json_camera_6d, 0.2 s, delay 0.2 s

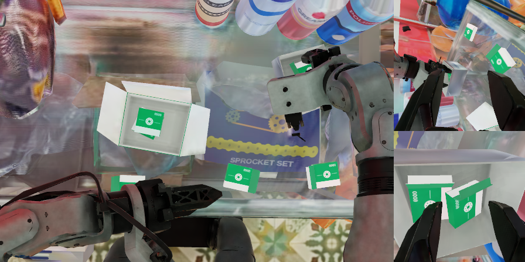R 174 -88 676, -11 -24 97, -25 -93 -26, 43. L 11 88 576, 88 -6 47, -43 33 84, 43. Camera 699, 5 -1 -100
{"right": {"position": [0.174, -0.088, 0.676], "rotation": [-0.962, 0.268, -0.048, -0.247, -0.934, -0.257], "gripper": 0.043}, "left": {"position": [0.011, 0.088, 0.576], "rotation": [0.206, 0.942, -0.264, -0.431, 0.329, 0.840], "gripper": 0.043}}

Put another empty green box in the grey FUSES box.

{"right": {"position": [0.176, -0.088, 0.677], "rotation": [-0.963, 0.267, -0.045, -0.248, -0.935, -0.254], "gripper": 0.043}, "left": {"position": [0.011, 0.088, 0.576], "rotation": [0.207, 0.942, -0.263, -0.431, 0.329, 0.840], "gripper": 0.042}}
